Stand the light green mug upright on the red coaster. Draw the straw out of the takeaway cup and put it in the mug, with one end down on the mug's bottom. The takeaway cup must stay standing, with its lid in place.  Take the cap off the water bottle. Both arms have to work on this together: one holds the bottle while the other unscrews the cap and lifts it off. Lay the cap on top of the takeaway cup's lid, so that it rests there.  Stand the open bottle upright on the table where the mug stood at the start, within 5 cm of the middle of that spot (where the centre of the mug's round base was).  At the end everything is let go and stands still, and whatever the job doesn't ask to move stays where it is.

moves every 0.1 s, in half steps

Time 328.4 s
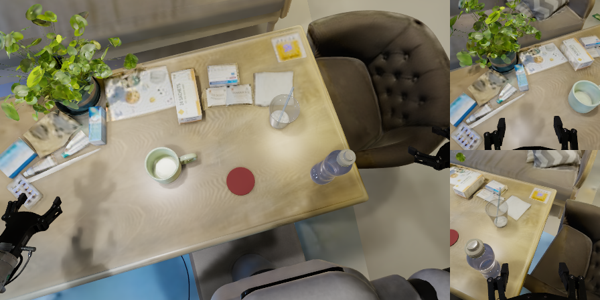C576 R611684302450558564578500562070e633676188 L397687267507558581600501490070e429692160

L501504503e499502502
L506516513499502497500e499506508
L515532526497506495500e498510518
L523546539495508494500e499516529
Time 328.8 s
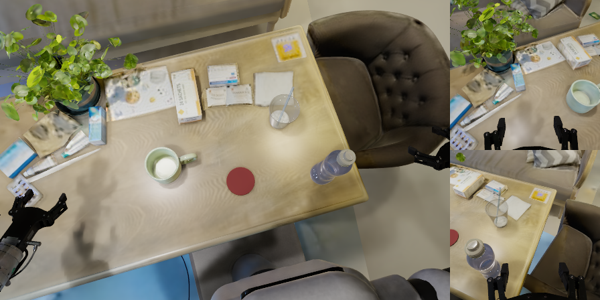C576 R611684302450558564578500562070e633676188 L399691271510559580599499488070e429693163

L534558551494510494500e499520537
L548566559492514491500e498522546
L558572567490516493500e498522552
L572574571489520494500e496520558
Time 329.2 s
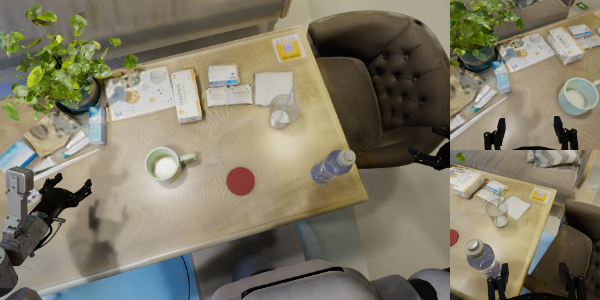C576 R611684302450558564578500562070e633676188 L409705283520564574597494478070e428697172

L581572574490522499500e498518560
L588570572489524503500e498516565
L592566567488526505500e498512565
L591560563490526505500e496508564
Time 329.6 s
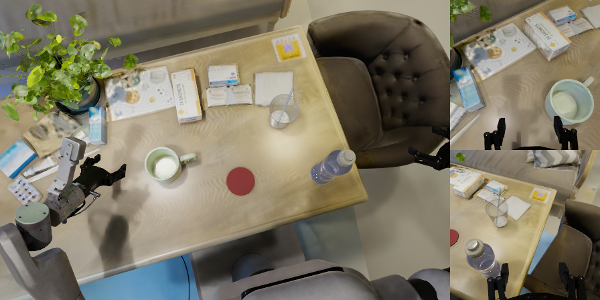C576 R611684302450558564578500562070e633676188 L426720296530571564593494463070e427700184

L587554555491526508500e498504560
L580550546490524512500e499502556
L568540536492522512500e499500550
L556532528494518511500e498498539
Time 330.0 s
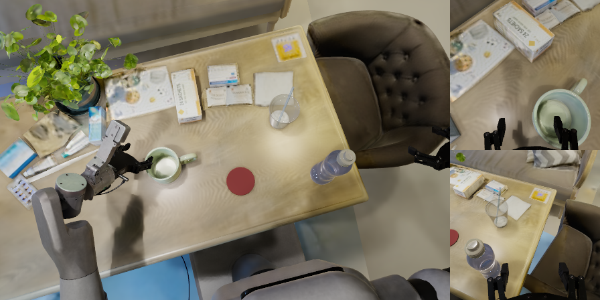C576 R611684302450558564578500562070e633676188 L440730305533577554586499449070e427700194

L540522521498514508500e499498529
L524514512499508504500e501500517
L509504505e499500508
hold
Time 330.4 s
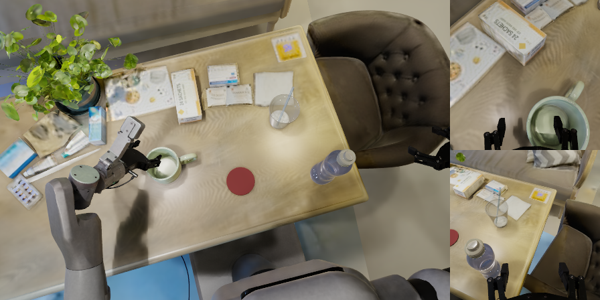C576 R611684302450558564578500562070e633676188 L445732307534579552583500445070e427700197

hold
hold
hold
L500514500500500500462
L500526500500500500462
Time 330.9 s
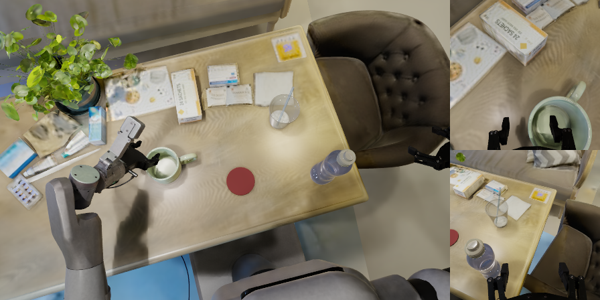C576 R611684302450558564578500562070e633676188 L444733307534578552583501445049e427700197

L503532499498500499474
L503532499498500499492e494494494
L503530499e490492491
L495530494
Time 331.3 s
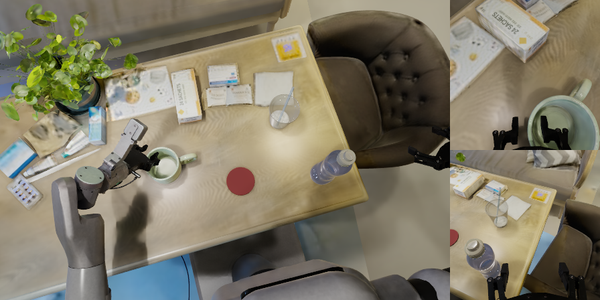C576 R611684302450558564578500562070e633676188 L445739307534579552583500445032e427700196

L499526497
L501520498
L503518499
L501518498
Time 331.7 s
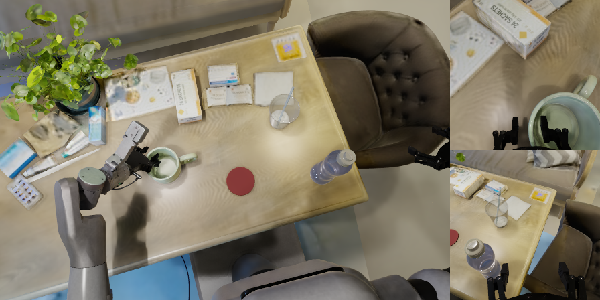C576 R611684302450558564578500562070e633676188 L444743307534579551583500445032e428700195

L501514498
L503506499500500500468
L503502499500500500468e492494498
L503502499500500500480e492494498
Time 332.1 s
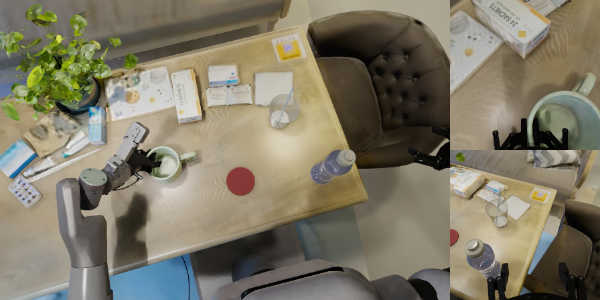C576 R611684302450558564578500562070e633676188 L445744307534578552583500445008e428700195

L499502497499500502493
L499502497499500502493
L498502499500500500493
L498490499
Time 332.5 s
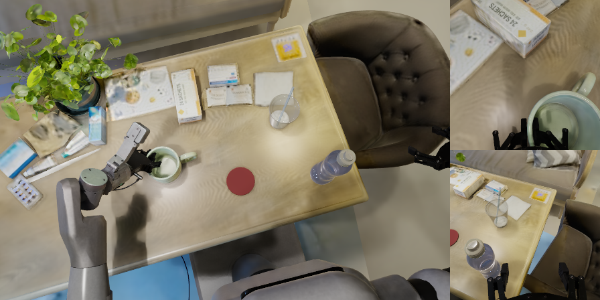C576 R611684302450558564578500562070e633676188 L445744307534579551583500445008e427700195

L498478499
L500468500
L503460505
L503462505
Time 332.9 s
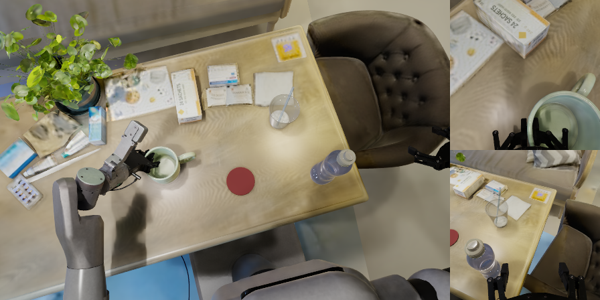C576 R611684302450558564578500562070e633676188 L444740306533579551584500445008e426699195

L503474505
L503484505
L503490503
L503490503
L503490503
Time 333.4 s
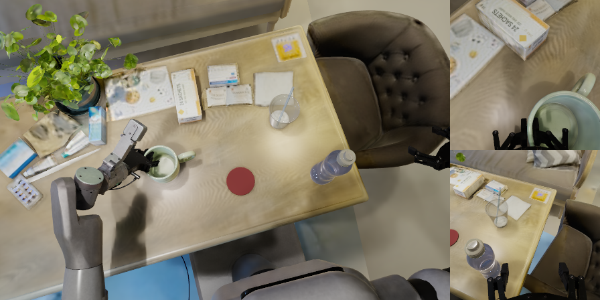C576 R611684302450558564578500562070e633676188 L444738306534579551584500445008e425698195

L503490503
L501494503
L501496503
hold
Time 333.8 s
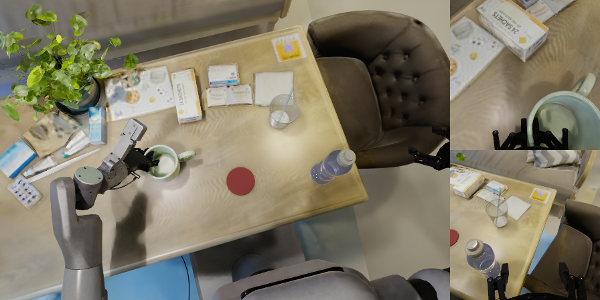C576 R611684302450558564578500562070e633676188 L445737307534579551583500445008e425698196

hold
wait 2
L516500503500504500493e500500506
L560500509501514498493e502500520
L617498514501526496493e507502538
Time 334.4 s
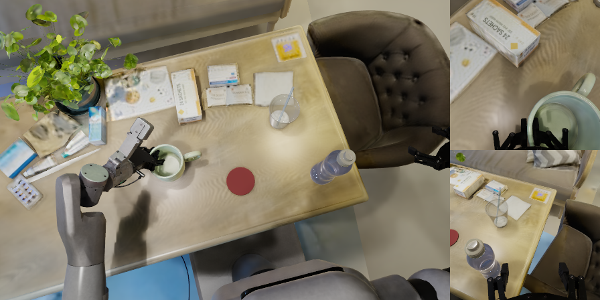C576 R611684302450558564578500562070e633676188 L452737308538579549580500440008e425698198

L666496513501536496493e512502554
L692494502501542496493e512498567
L697494487503546499493e513494571
L681496472501546503493e514490569
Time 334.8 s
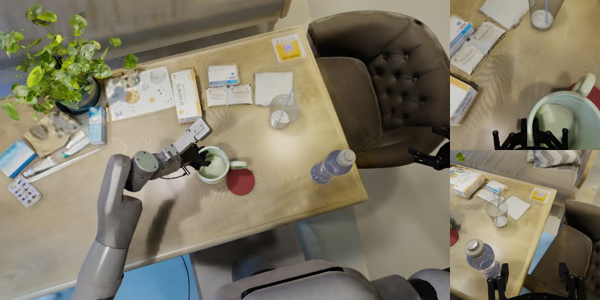C576 R611684302450558564578500562070e633676188 L489737306552578536559499419008e427697210

L655498461501542504493e514488563
L617500464501534504493e511488550
L569502474501522504493e507492532
L526502490501508503493e502496513
